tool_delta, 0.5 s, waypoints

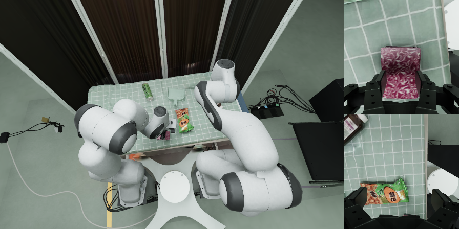R 202 871 510, -2 100 -1, 6 -1 -100, 85. L -79 1137 439, 0 100 0, -5 0 -100, 40. Camera 1188, -2 89 46, 100 2 0

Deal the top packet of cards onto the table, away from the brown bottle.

L498495525500500498500
